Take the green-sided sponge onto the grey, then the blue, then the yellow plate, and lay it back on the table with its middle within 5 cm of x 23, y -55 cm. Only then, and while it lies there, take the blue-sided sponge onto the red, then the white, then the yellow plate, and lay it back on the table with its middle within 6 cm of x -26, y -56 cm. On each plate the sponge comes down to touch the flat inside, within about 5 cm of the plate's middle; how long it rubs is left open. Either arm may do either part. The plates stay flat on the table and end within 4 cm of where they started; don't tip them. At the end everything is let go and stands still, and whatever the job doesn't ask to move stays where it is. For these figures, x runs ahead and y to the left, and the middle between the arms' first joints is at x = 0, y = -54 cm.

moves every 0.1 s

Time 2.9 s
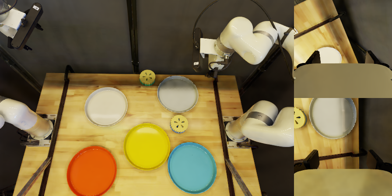C565 R575682377498598519491519402089 L387659394514596523540474588089

R491504502499497500500
R481508504499495500500
R466517507498493499500
R454523509498491499500
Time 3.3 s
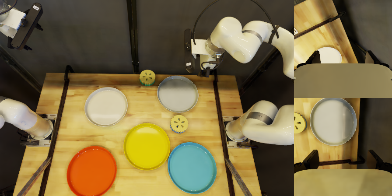C565 R564686380496598518499518402089 L387659394514596523540474588089

R448531510497489498500
R445533510496488498500
R445535510496487497500
R445536511497486497500
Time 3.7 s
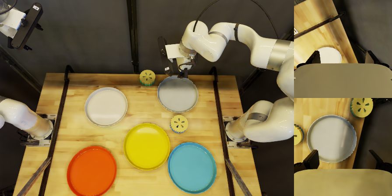C565 R541699385495599513519514403089 L387659394514596523540474588089

R446539511496486498500
R446539511496486498500
R447540511497486497500
R447541511497486497500
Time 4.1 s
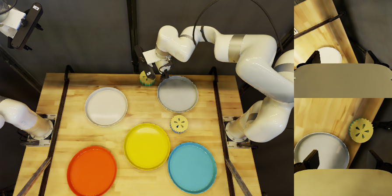C565 R518714390495600507540509409089 L387659394514596523540474588089

R447542511497486497500
R448543510497487497500
R449545510497488498500
R449546511498488498500
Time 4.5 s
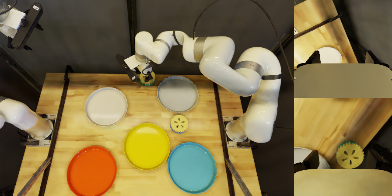C565 R497731395497600502558504419089 L387659394514596523540474588089

R453547510498489497500
R455547509499490498500
R466539507499492499500
R476531504499494499500
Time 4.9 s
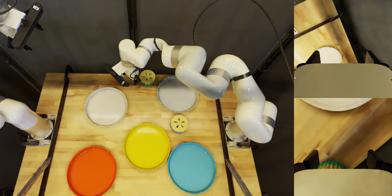C565 R481747398500600500569500428089 L387659394514596523540474588089

R487515503
R495505501
R499500500
hold
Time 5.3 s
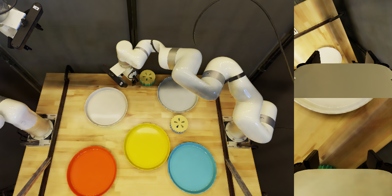C565 R479750399500600500570500429089 L387659394514596523540474588089

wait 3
R511500500
R522500501
R537500501
R547501501
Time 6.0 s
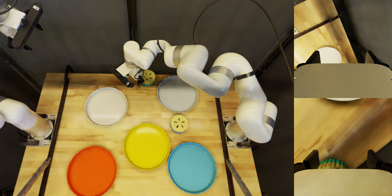C565 R486750399499600500570501429089 L387659394514596523540474588089

R538514500
R523528500
R516530504
R516523510
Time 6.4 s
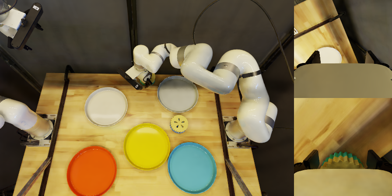C565 R498758400500600500570500429089 L387659394514596523540474588089

R512511510
R509504507
R504501504500500500492
R502500502500500500492
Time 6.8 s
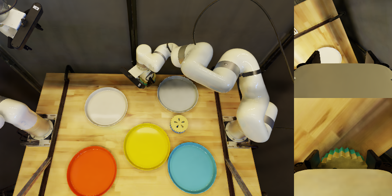C565 R501761403500600500570500429087 L387659394514596523540474588089

R501500500500500500483
R500500500500500500483
R500501500500500500483
R501501500500500500483
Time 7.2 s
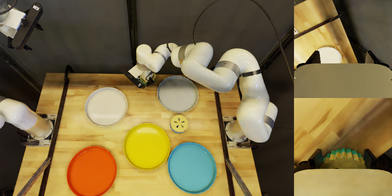C565 R501761403500600500570500429078 L387659394514596523540474588089

R501500500500500499492
R500500500500500499492
R499500500500500500492
hold
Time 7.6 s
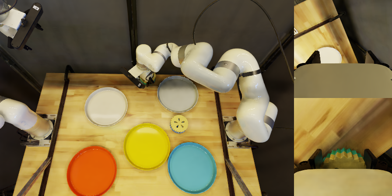C565 R502761403500600500570500429078 L387659394514596523540474588089

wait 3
R500497500
R500495500
R500484500
R500475500
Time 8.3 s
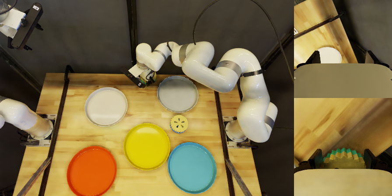C565 R502757403501600500570499429078 L387659394514596523540474588089

R513469493500502501490
R527470484500504501490
R542477475500506500490
R551484470500507500490
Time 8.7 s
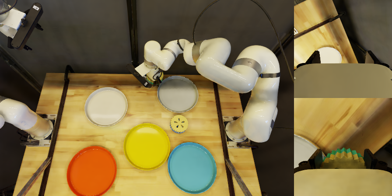C565 R514747395500600500565500424078 L387659394514596523540474588089

R557494467500506500490
R558501466500507500490
R557511467500506499490
R555519468500504499490
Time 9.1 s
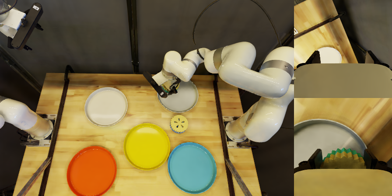C565 R534748383499600500558501419078 L387659394514596523540474588089

R539527477
R526532485
R513525492
R506516496
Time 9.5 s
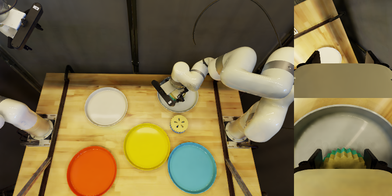C565 R545759376500600500557500418078 L387659394514596523540474588089

R501506500
R501502500
hold
hold
R501498500
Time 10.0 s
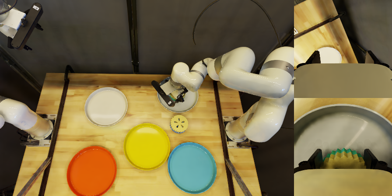C565 R545760376500600500557500418078 L387659394514596523540474588089

R500495500
R500483494
R501473488
R502469468
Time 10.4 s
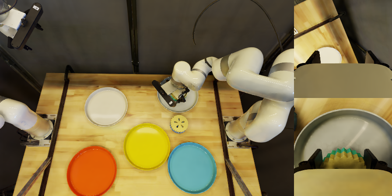C565 R546753371501600500556499417078 L387659394514596523540474588089

R504470450
R506476440
R507482437
R509488435
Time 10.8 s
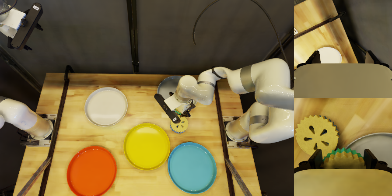C565 R548745345501600500556499417078 L387659394514596523540474588089

R508491434
R508495434
R508497434
R509501435
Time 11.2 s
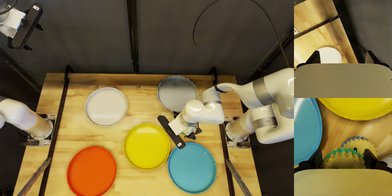C565 R551743316500600500555500417078 L387659394514596523540474588089

R509503435
R509507435
R508510434
R508517436
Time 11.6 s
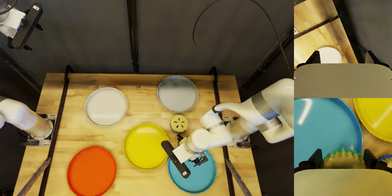C565 R554746291500600500556500417078 L387659394514596523540474588089

R508522438
R508529454
R505533469
R504526487
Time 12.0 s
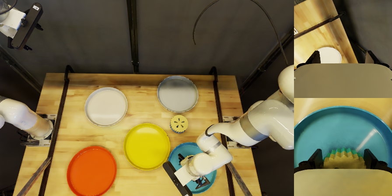C565 R555756270499600499556500417078 L387659394514596523540474588089

R502517498
R500508500
R500502500
hold
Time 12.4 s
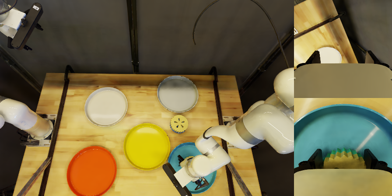C565 R556761270500600500557500418078 L387659394514596523540474588089

hold
R500498500
R500495500
R497485501
R494477502
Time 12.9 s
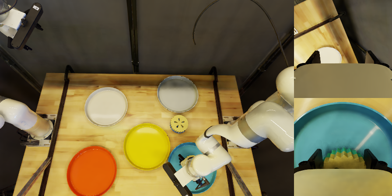C565 R556757271501600501557500418078 L387659394514596523540474588089

R476469507
R462466513
R450472517
R444479520
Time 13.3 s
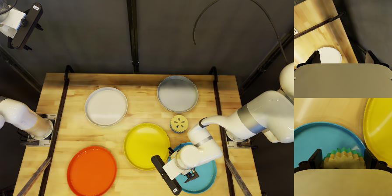C565 R540745278501600500557500418078 L387659394514596523540474588089

R442490523
R441496523
R442504523
R442509523
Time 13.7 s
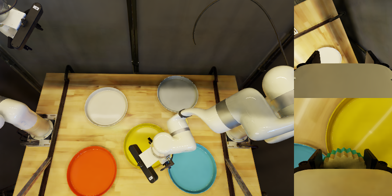C565 R516744289500600500557500418078 L387659394514596523540474588089

R446519522
R449527521
R467532514
R481534508
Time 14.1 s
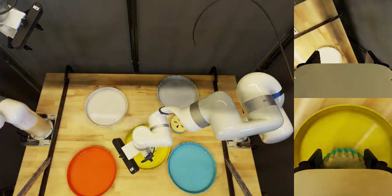C565 R499755296500600500557500418078 L387659394514596523540474588089

R493525503
R499515501
R499505499
hold
